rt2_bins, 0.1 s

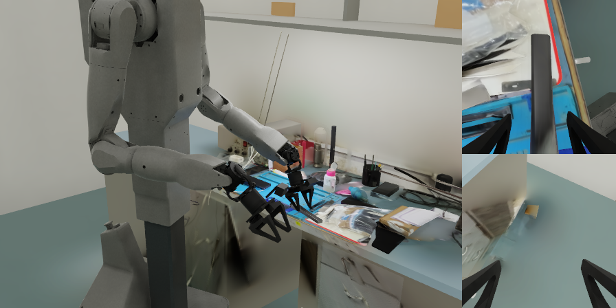R 593 -297 226, 78 -8 -62, 0 -99 13, 89. L 494 266 34, 41 -26 -87, -53 -85 0, 60. Base. Camera 955 -1396 879, -40 85 -34, 90 43 0

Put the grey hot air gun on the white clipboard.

0 128 128 128 128 128 128 3 128 127 126 128 128 128 85 128 128 128
